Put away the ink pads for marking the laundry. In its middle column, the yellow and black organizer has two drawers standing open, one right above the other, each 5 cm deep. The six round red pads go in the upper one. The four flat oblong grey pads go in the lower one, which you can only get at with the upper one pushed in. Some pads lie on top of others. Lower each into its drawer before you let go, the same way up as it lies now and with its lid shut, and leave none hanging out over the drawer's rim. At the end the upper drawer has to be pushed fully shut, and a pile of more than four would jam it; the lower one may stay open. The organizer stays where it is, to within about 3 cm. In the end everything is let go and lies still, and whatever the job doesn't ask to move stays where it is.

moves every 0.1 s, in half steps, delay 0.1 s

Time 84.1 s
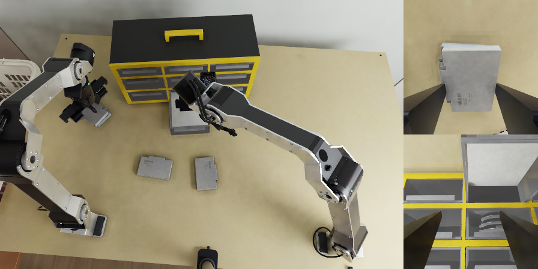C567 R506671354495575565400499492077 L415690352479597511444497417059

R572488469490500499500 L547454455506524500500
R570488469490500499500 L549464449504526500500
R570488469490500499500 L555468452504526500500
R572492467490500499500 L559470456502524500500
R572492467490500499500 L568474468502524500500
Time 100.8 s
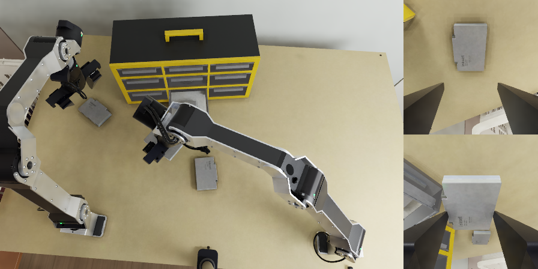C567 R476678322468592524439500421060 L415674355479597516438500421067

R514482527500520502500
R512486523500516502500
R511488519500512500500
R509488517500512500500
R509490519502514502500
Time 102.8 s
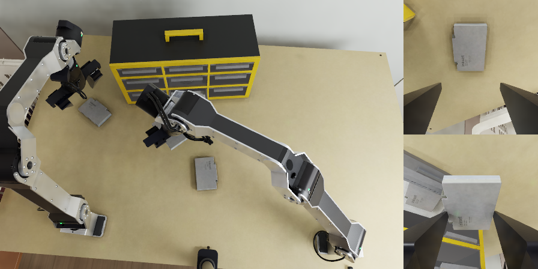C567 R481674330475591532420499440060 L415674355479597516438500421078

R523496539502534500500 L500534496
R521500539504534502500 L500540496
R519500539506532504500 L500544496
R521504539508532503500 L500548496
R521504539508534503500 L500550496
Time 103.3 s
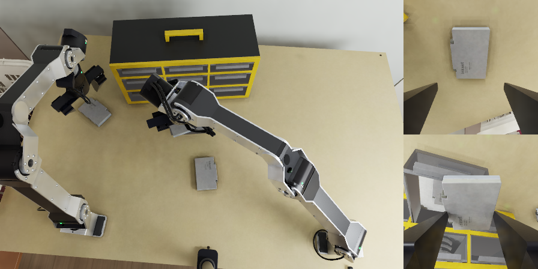C567 R487673340485590541406499466060 L415681355479597516438500421083

R520510537506534502500 L500550496
R518516535506534500500 L500550494
R518532535502522500500 L500546494
R516544531498510500500 L500542494
R513536521 L500528496
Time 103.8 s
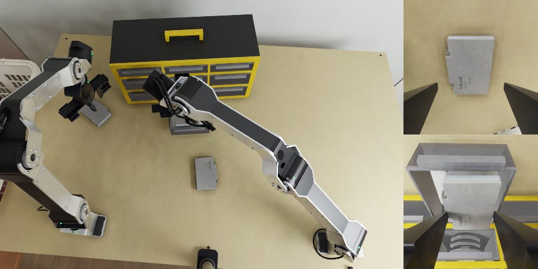C567 R492676348495588548400499491060 L415691356479597516438500421083

R507532510494502498500 L500524496
R498528502492500501500 L500520498
R498528500492498501500 L500520496
R500528502494498498500 L502516496
R502516502 L502512496
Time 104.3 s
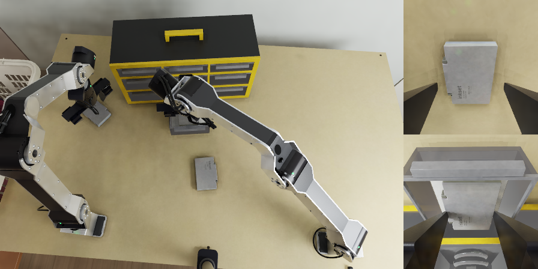C567 R493683351496590544400499493060 L415695355479597515438499421083

R498514498496500500500 L500510496
R496516498 L500512496
R498518500496500500500 L502514498
R498520500 L502514498
R500518500 L500512498
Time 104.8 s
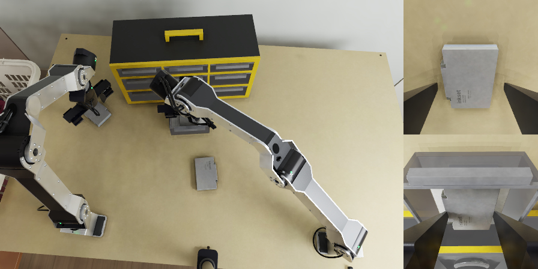C567 R494686351496591542400499493060 L415697355479597515438499421083

R498510498 L500508496
R498504498 L500506496
L502504498
L502504498
L502504498
hold
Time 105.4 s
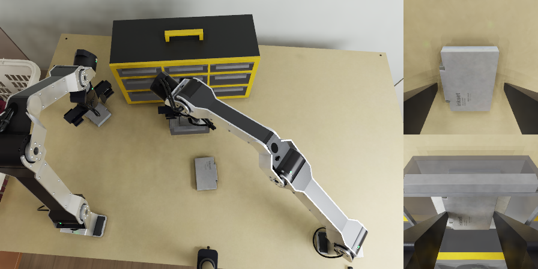C567 R494688351497591541400500493060 L415698355479597515438499421083

hold
hold
hold
R500500500498500500514 L500500500500500500469
R500500500498500500513 L500500500500500500469
R500498502500500500509 L500500500500500500481
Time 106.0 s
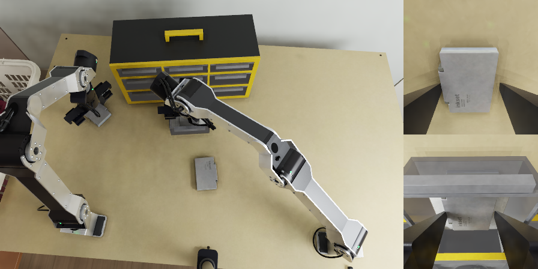C567 R493688351496591541400499493067 L415698355479597515438499421066

R502498500 L500502500500500500494
R502482500 L500490500500500500494
R502466498502500500500 L500480500500500500494
R510442495 L502464498502500500504
R521428491 L506450498
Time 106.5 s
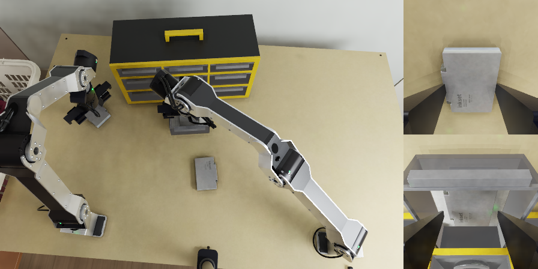C567 R494686350497592540400500493071 L415698354479597513438498421059

R541428487 L519440489506504500500
R557438486 L531436478506508500500
R573460483 L536444470504514500500
R577472481 L534454466504516500500
R577478479 L536464462504518500500
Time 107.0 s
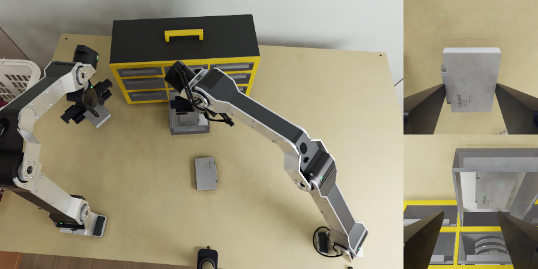C567 R505674347497591541400500493071 L420687349480597515435498424059

R577480479 L538468461502518500500
R573482479 L540470463502518500500
R571482481 L542472465504518500500
R569484481 L546474469504520500500
R569484481 L550474475502518500500
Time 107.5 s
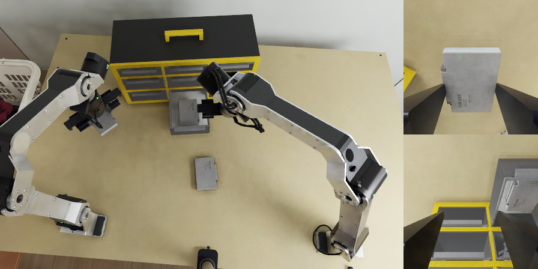C567 R522672343497591541400500493071 L429682341482597518425499434059

R567484482 L553476483502518500500
R567484482 L555480488502518500500
R567486484 L558480498504518498500
R567486484 L560480504502518498500
R565486484 L559484510502518498500
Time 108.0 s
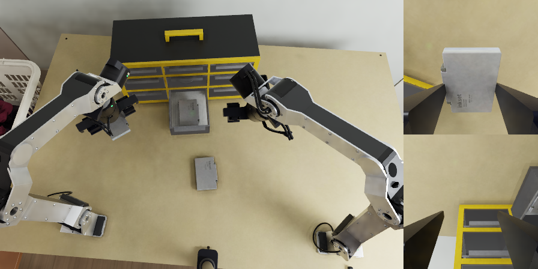C567 R539670340497591541400500493071 L441679337485597520416499445059

R559488484 L553490513502516500500
R541490489 L539494510500510500500
R533492490 L531494508500508500500
R530492492 L527494508500508500500
R528494492 L524494506500508500500
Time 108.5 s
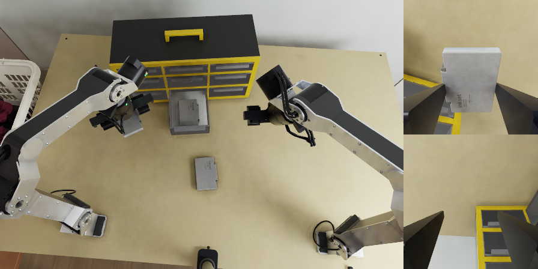C567 R550668337497591541400500493071 L451677339487597522412499453059

R522494495 L518496507500506500500
R512496497 L512496505
R512496497 L512494505502504498500
R512496497 L512494505
R516496497 L514494505500506500500
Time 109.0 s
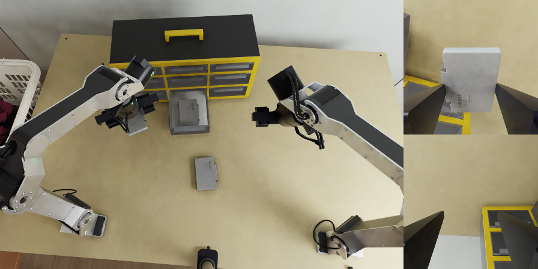C567 R555667336497591541400500493071 L454677339488597522410499456059

R516496497 L516494505
R512496495 L516494505
R506498498 L510496501
L504496502
L502494502
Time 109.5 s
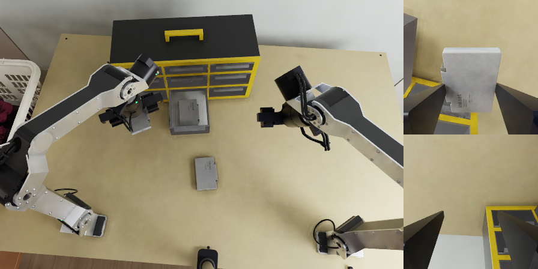C567 R557667335497591541400500493071 L456677340488597522409499458059

L502494502
L502494502
hold
hold
hold
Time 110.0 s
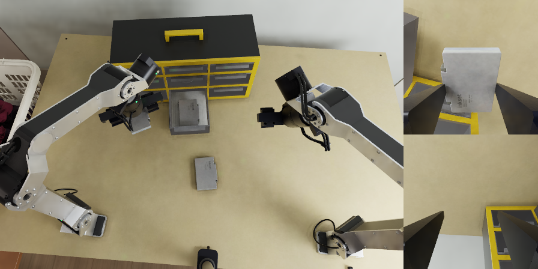C567 R557667335496591541400499493071 L456676340488597523409499458059

hold
L514498503502506498500
L528498506502510498500
L547498513500516500500
L559498516498518500500
L567498520498520500500
L571500517498520500500
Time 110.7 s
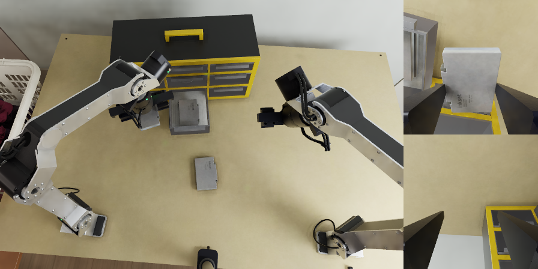C567 R557667335496591541400499493071 L465675343491596525405500467059

L571500517500520500500
L571502517498522500500
L571504517498522500500
L573506519498520500500
L569516518498518500500
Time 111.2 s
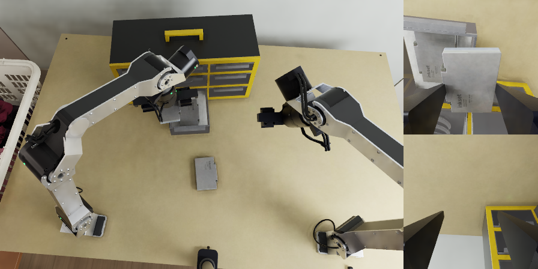C567 R557667335496591541400499493071 L481674347495596526401500484059

L561524516498514500500
L541524509498510502500
L526530506
L516532505
L512532503
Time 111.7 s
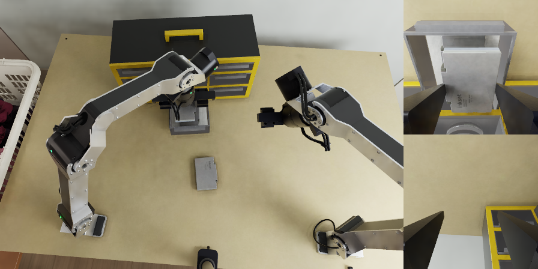C567 R557667335496591541400499493071 L492678350497597526400499492059

L508528501
L504520498
L502518498
L500518498
L500522498
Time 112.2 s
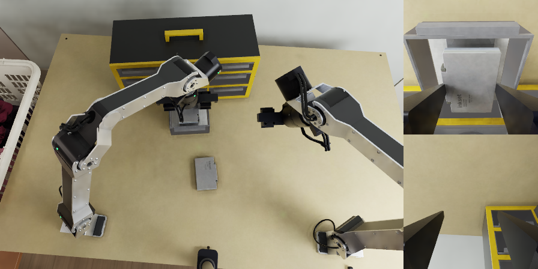C567 R557667335496591541400499493071 L493682350497597526400499493059

L498522498
L498522498
L498514498
L498508498
L500506498
